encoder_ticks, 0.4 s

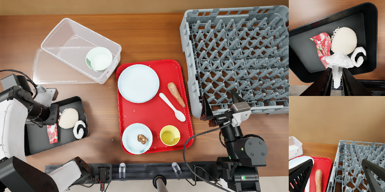R joints 0 0 2 -1 -10 -1, 240 -218 222, 98 18 1, 18 -98 2, 94. L joints 30 81 53 -60 -1 29, 199 366 106, 1 2 -100, 1 -100 -2, 19. Camera 65 29 789, 30 -1 -95, -2 -100 0
2050,2048,2070,2038,1933,2034,94,2390,2971,2648,1364,2032,2377,19

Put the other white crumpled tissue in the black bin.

2050,2048,2070,2038,1933,2034,94,2542,2999,2647,1409,2042,2592,16
